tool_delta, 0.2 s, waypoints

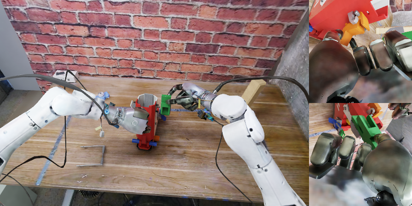R 49 562 536, -85 51 12, -27 -24 -93, 12, tips 3 -150 241, 3 -170 243, 12 -136 156, 36 -137 150, 50 -146 133. L -53 687 506, 18 73 66, 98 -6 -20, 19, tips -39 156 226, -39 187 225, -16 150 130, 6 152 125, 21 163 111. Camera 880, 0 74 68, 100 0 0

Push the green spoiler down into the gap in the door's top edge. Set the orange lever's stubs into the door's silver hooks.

R500500500500500500488t500500500m500500500r500500500 L494499504500505501481t500500500i500500500m500500500r500500500
